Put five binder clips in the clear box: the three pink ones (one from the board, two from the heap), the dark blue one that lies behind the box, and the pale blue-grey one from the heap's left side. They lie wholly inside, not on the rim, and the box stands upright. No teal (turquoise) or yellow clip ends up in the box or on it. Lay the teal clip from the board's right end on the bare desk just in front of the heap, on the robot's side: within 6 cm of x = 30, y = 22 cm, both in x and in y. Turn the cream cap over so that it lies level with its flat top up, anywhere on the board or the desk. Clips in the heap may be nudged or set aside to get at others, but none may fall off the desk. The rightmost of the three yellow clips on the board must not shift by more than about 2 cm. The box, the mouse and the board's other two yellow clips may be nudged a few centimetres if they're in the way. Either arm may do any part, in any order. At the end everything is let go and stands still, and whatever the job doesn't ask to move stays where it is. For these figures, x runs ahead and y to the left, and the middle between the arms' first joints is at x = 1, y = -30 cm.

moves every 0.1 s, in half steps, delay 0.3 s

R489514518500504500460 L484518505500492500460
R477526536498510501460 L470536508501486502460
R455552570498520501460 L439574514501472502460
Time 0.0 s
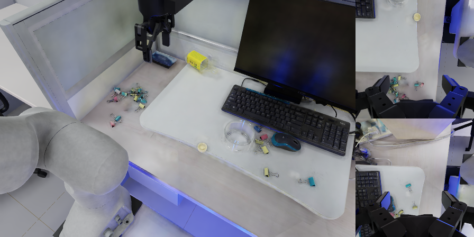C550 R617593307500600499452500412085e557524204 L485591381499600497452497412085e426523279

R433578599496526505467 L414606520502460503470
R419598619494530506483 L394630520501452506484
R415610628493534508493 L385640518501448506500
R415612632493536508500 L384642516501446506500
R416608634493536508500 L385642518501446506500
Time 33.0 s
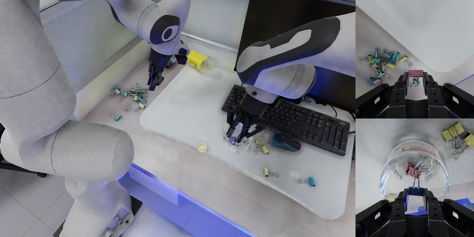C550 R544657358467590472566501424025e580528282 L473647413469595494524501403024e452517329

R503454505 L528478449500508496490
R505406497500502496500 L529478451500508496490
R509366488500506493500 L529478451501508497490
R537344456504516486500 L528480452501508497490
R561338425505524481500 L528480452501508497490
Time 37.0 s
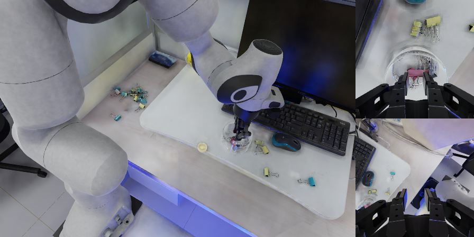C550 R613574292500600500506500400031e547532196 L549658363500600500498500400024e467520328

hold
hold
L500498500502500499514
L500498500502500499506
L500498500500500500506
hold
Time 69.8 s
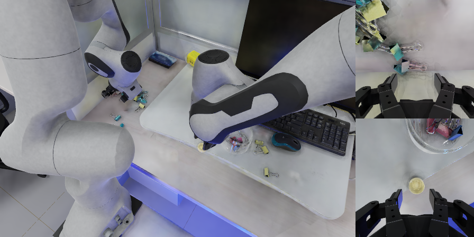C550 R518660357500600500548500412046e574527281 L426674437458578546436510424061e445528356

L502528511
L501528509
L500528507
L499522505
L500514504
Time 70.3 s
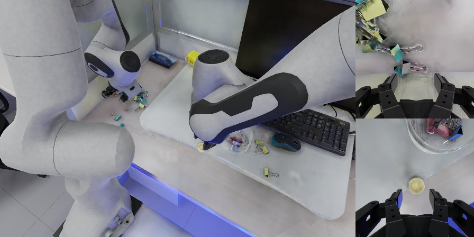C550 R518660357500600500548500412046e574527281 L426675438459579545436510424061e445529358

L502504503
L504496502
L503494501
L503494501
L504492500
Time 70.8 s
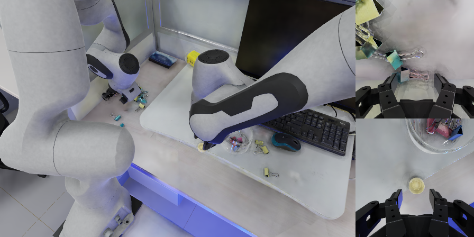C550 R518660357500600500548500412046e574527281 L426680438460580545436510424061e445532362

L505488501
L505488501502500499460
L505488501503500501460
L505488501503500501460
L508484498503500501460
L508486498503500501460
L505488497502500503460
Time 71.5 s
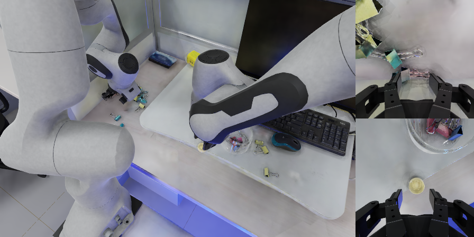C550 R518660357500600500548500412046e574527281 L425680438460580544436510424046e445532361

L504488495502500503460
L504488495502500503460
L504488495
L504488495
L504488495
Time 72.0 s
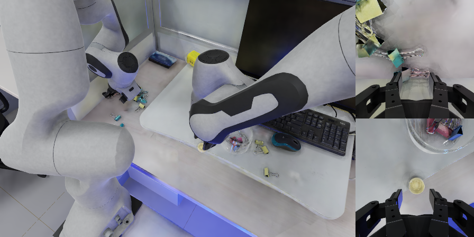C550 R518660357500600500548500412046e574527281 L426679439461580545436511424043e445532361

L504488495
L501488495
L500490493
L499490491
L500490493
L500488496
L501490497
L499494498
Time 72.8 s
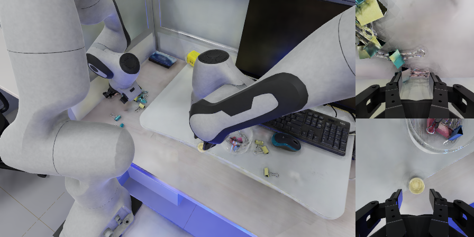C550 R518660357500600500548500412046e574527281 L426679438460580545435510425043e445531361

hold
hold
L500504500
L498504501
hold
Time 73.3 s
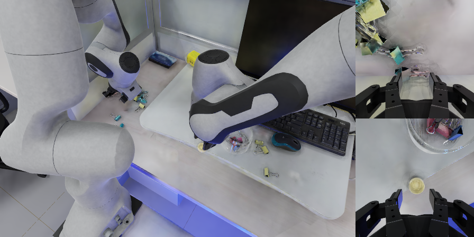C550 R518660357500600500548500412046e574527281 L426677438460579546436511424043e445530359

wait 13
L502496496
L504488491
L512478477
L521468460
L535466441498500497490
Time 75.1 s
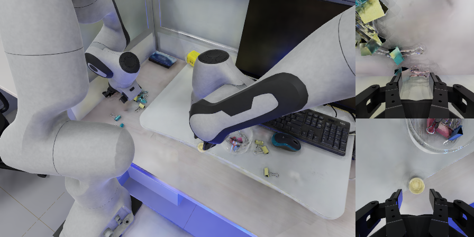C550 R518660357500600500548500412046e574527281 L426677438460579545436511424043e445530359

L548464424498502497490
L558464416489506493490
L560466412482510489490
L553480423480512489490
L544492435481512488490
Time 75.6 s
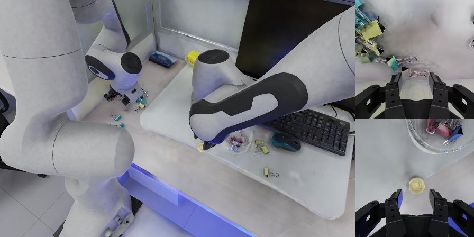C550 R518660357500600500548500412046e574527281 L430677431461582542436509424043e446528356

L530504452488508491490
L520512467492506493490
L515516478495504496490
L513522486
L512520489
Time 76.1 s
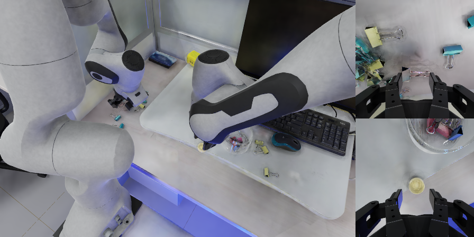C550 R518660357500600500548500412046e574527281 L437677420467588534432503427043e446525351

L512516493
L514510496
L513506499
L513504502502502496514
L513504502502502496509
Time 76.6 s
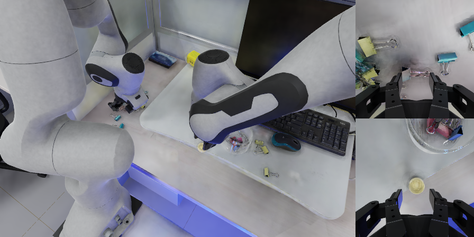C550 R518660357500600500548500412046e574527281 L438679418467589532431501427043e446526352

L513504502502500496509
L508502502502498496506
L506482503
L502462503
L498456501501488497489
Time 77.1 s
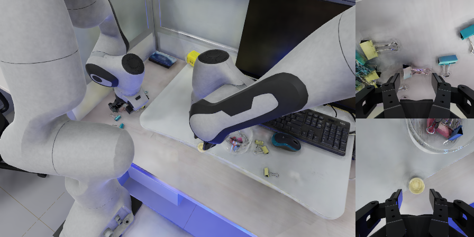C550 R518660357500600500548500412046e574527281 L439680417469589533431502428052e446526352

L495452499500478496489
L492452493500456488489
L490456487500438484500
L488460479498428480500
L488464475498424480500
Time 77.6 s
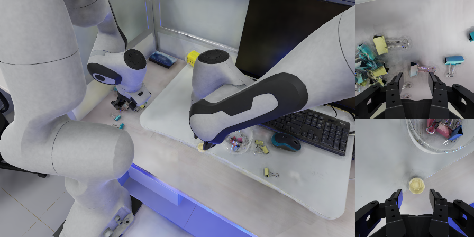C550 R518660357500600500548500412046e574527281 L441678420469590530438505422041e446525351

L490466471496422481500
L492466470495420480500
L493468472495420480500
L491466473496420477500
L489468476496420477500
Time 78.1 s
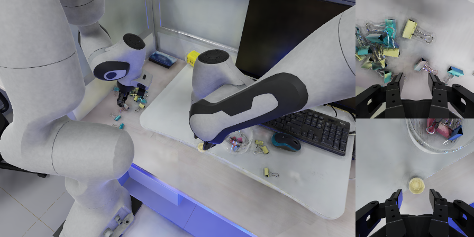C550 R518660357500600500548500412046e574527281 L441675421471594515485511402041e446524349

L489468481496418477500
L491470484496418477500
L497474488498416476500
L503478489498430480500
L505482488498446485500
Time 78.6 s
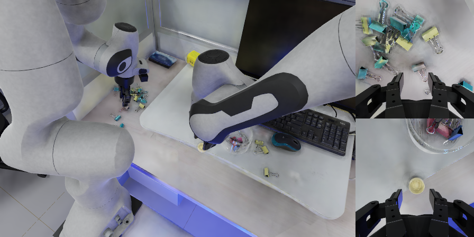C550 R518660357500600500548500412046e574527281 L441673419482598500539507408041e446523347

L513494495498466489500
L521508500498480492500
L515508498497490495500
L510508497497494495500
L502506496497496495500
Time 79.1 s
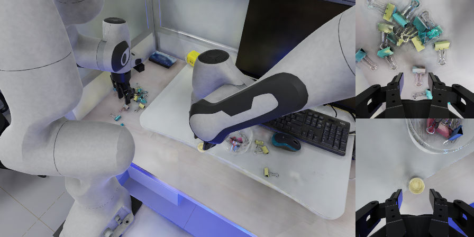C550 R518660357500600500548500412046e574527281 L442672420492600496570503428041e445523347

L500504496498496497500
L499500494
L499500494
L499498494
L497498495
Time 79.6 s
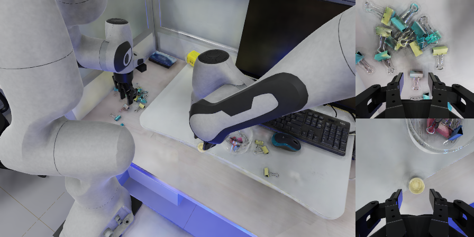C550 R518660357500600500548500412046e574527281 L444674420492600495571502430041e446524349

L497498495
L497498495
L499498494
L500498496
L500498496
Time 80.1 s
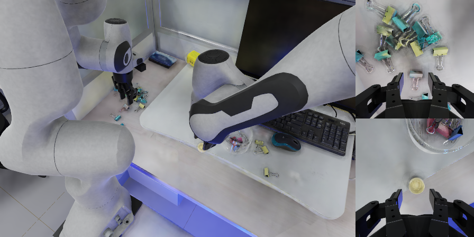C550 R518660357500600500548500412046e574527281 L444674420493600495573501432041e445524349

hold
hold
hold
hold
R505512501 L494508494500502500500
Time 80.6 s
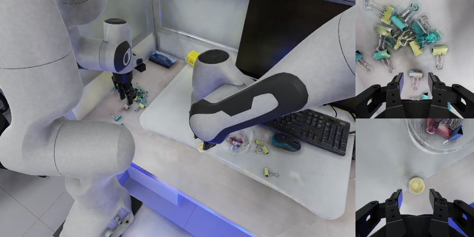C550 R518660357500600500548500412046e574527281 L444674420494600494572501431041e445524349

R510522501 L491516492500504500500
R511524503 L491518492
R510530501 L491524496500504500500
R508530502 L494526501
R505528501 L496528505
R505528501 L497530506
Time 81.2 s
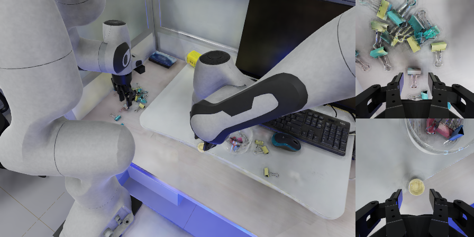C550 R518662357499600500547500412046e574528282 L443675418494600493571500430041e445524349

R505528501504496495500 L496532509
R504528502504498495500 L496532509
R504522502504498495500 L496528509
R504516502504500495500 L494520510
R504510502504500495500 L495516512
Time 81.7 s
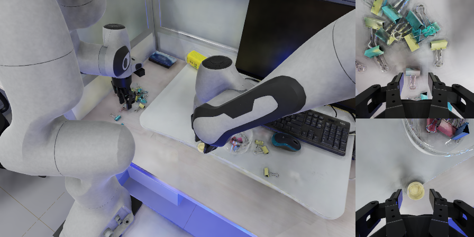C550 R519665357498600499547500412046e575530285 L443677417494600493571499429041e445525350

R504508502504500495500 L494512513
R504508502504500495500 L495510515
R504508502504500495500 L494510513
R504506502 L495510512
R500506500 L496508509
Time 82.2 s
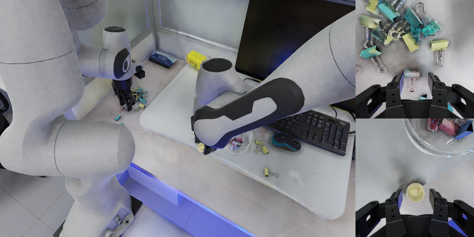C550 R519667357498600499548500412046e575530286 L443680417494600493571499429041e445526352

L495506507
L497502506
hold
hold
hold
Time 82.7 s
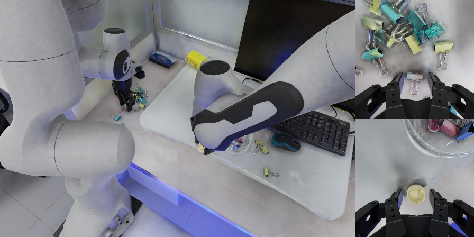C550 R519668357499600500548500412046e575531286 L443681418494600494571500429041e445527354

L502498496
L502498496
L502498496
L502498496
L502498496
L502498496
L502498496
L502498496
L501498497
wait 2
L500498496
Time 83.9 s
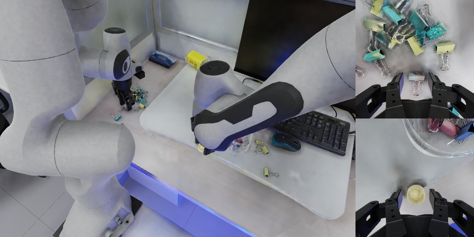C550 R519668357500600500548500412046e575531286 L442681419494600494570500429041e445527354

L500498496
R500498500500500500460 L501498497500502500460
R500498500500500500460 L499498498500502500460
R500498500500500500460 L499498498500502500460
R500498500500500500471 L504500495500502500473
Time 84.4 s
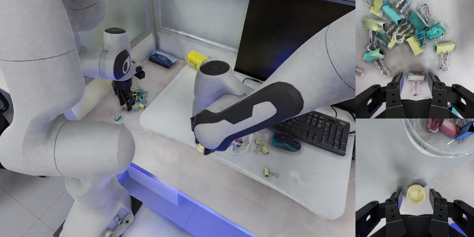C550 R519668357500600500548500412045e575531286 L442681419494600494570500429041e445527354

R502498499500500500472 L504500495500502500476
R502498499500500500472 L504500495499500498476
L502500496499500498476
L502500496
L502500496
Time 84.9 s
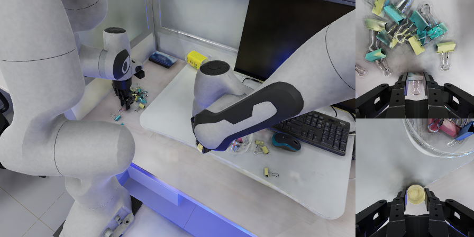C550 R519668357500600500548500412029e575531286 L442681419493600494570501429024e445527354

L502500496
L502500496
L502500496
L502500496
L502500496
L502500496
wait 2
R499482498 L502484496
R500466500 L505468497
R502432499 L510436497502504499490
R505402497 L510404501503508498490
R509364495500498500490 L521372500505514497490
R512338493 L533352493507520496490
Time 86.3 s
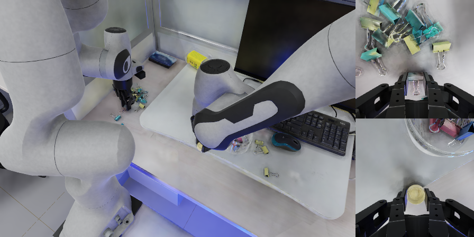C550 R519667357499600501548501412029e575531286 L443680418494600493570499429024e445526353

R550342487505498504490 L557356479509524495490
R586356480507498508490 L577368465509524492490
R632402472509498508490 L600400449508526493490
R663440466509498508490 L614426441508526493490
R673466460510498510490 L622450436508526493490
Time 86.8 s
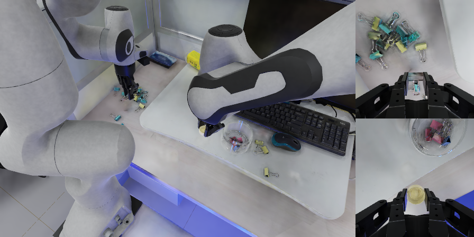C550 R520643358495600501547503412029e572521268 L451660415495600493563498423024e446518335

R671474461511498512490 L625462437507526492490
R665474465512498514490 L624466439507526492490
R658470469513498515490 L624464442508526493490
R652468472512498516490 L628460442508526493490
R649468474513498518490 L634458441507526492490
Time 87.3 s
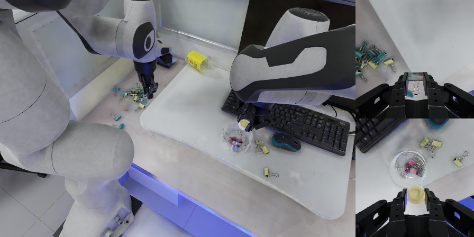C550 R551633353489599506547510412029e566516246 L474649403499600496550497414024e448515316

R646466473511498519490 L641456437507524492490
R644466474511496519490 L646456434508524491490
R638468478511496519490 L651456433508524491490
R631468482514496520490 L655456433507524492490
R603468491513496518490 L660454437506524490490
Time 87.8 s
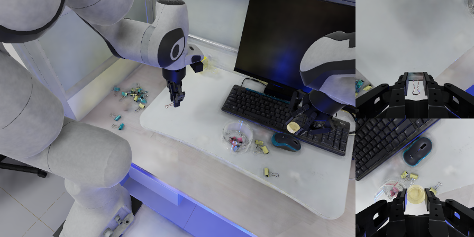C550 R585630348482598512545519413029e567515239 L499645389502600497533497406024e448515308

R579470501510496517490 L664454440506524490490
R539476512508496514490 L667456440503524489490
R510484522507496512490 L670462438503522489490
R493490525504494511490 L657496448499520491490
R489494525503494510490 L643528456498520492490
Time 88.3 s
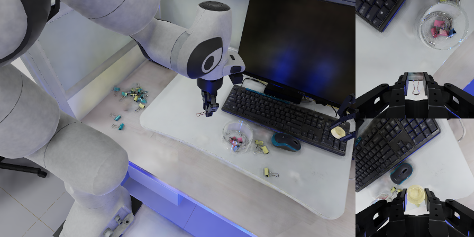C550 R610626341476596517543526413029e571515238 L526639373506600501514500401024e449515304

R489494525503494510490 L603558482498516492490
R490494527505494509490 L569574504499512494490
R492496523504496507490 L543576519500506496490
R496500516501498506490 L531568521
R496500509 L525562523
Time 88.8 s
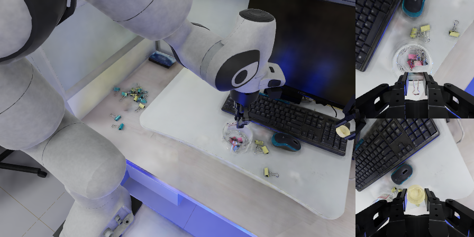C550 R611625342474595518543528414029e572515239 L547640360511599501499501400024e454515308

L520558523
L516556523
R500498496 L515556521
R500498496 L516540520
R500498496 L519526521
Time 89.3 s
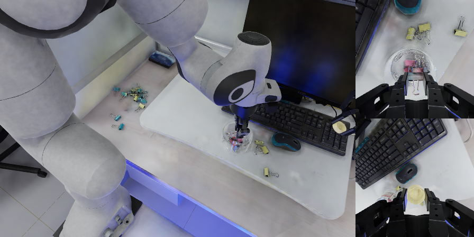C550 R610625345470594518543530415029e574515241 L549652360511599499496500400024e462517319

R500498496 L522512522
R498498497 L522504522
R498498497 L522502522
R498498497 L522502522
R498498497 L520504518
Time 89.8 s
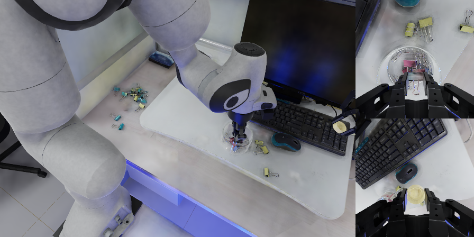C550 R610625345470594518543530415029e574515241 L548658360511599499496499400024e465518323

R500498496 L517504513
R500498496 L513506506
R500498496 L510504501
R500498496 L505500497
R500498496 L501498497
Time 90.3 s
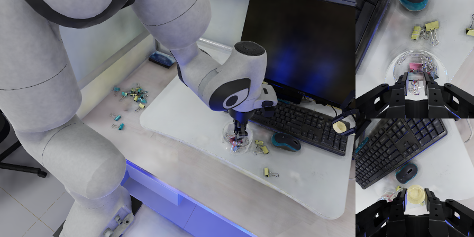C550 R610625345470594518543530415029e574515241 L550658363512599501497501400024e466519325

R500498496 L498496497
R499500494 L496496498
R500500496 L497496499
R498502497 L496496500
L496496500
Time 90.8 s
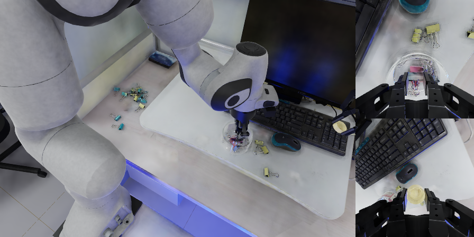C550 R610625345470594518543530415029e574515241 L551659363513599500497500400024e467519326

L496496500
L497496499
L497496499
L497496499
L497496499
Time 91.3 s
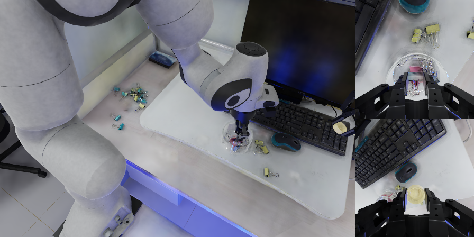C550 R610625344470594518543530415029e573515240 L551659363513599500497500400024e467519326

L496496500
L496496500
L496496500
L496496500500500500514
L496496500500500500506
L495498499500500500506
L495500499
L496476498
L499450498
L500420500
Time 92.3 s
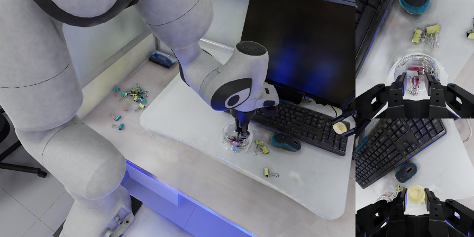C550 R610625344470594518543530415029e573515240 L551658363513599501497501400030e466519325

L500398500
R480500514509500511490 L502400503488506484520
R460498528516500523490 L503412505479508468520
R442500536523498535490 L497434518471508454520
R433504539525496543490 L488452528467508447509
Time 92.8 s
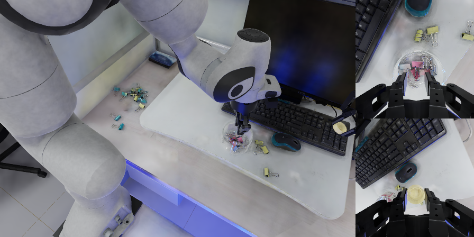C550 R609625344470593519542531415029e574515240 L550648364513599500500500400030e461517319

R429508541527496547490 L482464533464508447500
R431512545526496549490 L484470537463508445500
R430514547526496549490 L491470540464508442500
R431514549526494549490 L495470542465506439500
R430514550526494549490 L499470549465506439500
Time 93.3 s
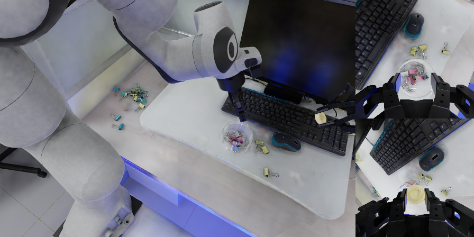C550 R597622352449579534531554422029e575515241 L548635367542588480495480402050e452515312

R431514552528494548490 L499476558465504439500
R432512553528496548490 L500482567465504439500
R433510555528496548490 L502490575465504439500
R432510558529496550490 L510494577464504438500
R433510560531496549490 L517496578464504438500
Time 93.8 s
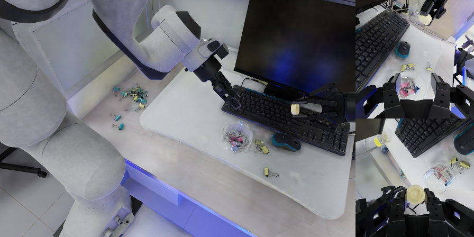C550 R582622360428551547510575435029e581516249 L544626372570559460482461410050e450515318

R434510561531496549490 L536506558465502439500
R433512564531494549490 L550514538465502439500
R435514563523494535490 L545524525475502457500
R437516562514496524490 L534528522487502473500
R456514548507496512490 L521524525496500486500
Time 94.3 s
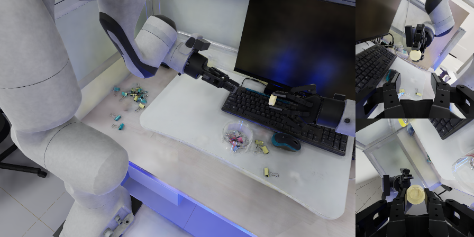C550 R567620367417515554484586451029e587519262 L544619379585517450463450422050e456519336

R472506532506496506490 L513512527501498490500
R490502519505496504490 L510506525502498492500
R501502513 L509506523502496492500
R503504512 L507510519500498493500
R502506511 L505514513
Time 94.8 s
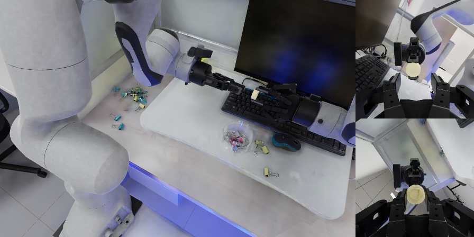C550 R558622374415502553474586457029e591524273 L548621379585502447456448427050e462525347

R503506510 L504514507
R502508508 L504510502
R502506503 L503504501
R503504501
L499494498
